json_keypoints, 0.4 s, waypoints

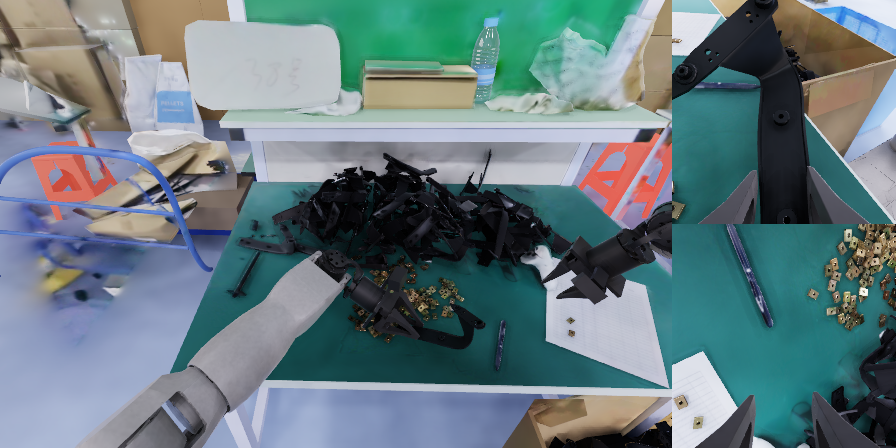R 587 -364 147, 21 40 -89, 67 60 43, 35. L 556 -101 60, -49 -81 -33, -87 50 5, 30. Base. Camera 155 61 634, 79 0 -61, 0 -100 0
{"right": {"points": [562.0, -411.7, 254.0, 569.0, -380.4, 135.2, 606.0, -347.4, 158.7]}, "left": {"points": [614.4, -3.8, 99.1, 534.4, -88.4, 60.9, 577.7, -113.4, 58.5]}, "base": [0.0, 0.0, 0.000]}

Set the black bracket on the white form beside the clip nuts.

{"right": {"points": [527.7, -366.7, 246.4, 549.2, -297.2, 147.0, 572.5, -267.7, 188.2]}, "left": {"points": [614.6, -3.9, 99.1, 537.2, -90.0, 60.7, 574.9, -111.8, 58.6]}, "base": [0.0, 0.0, -0.001]}
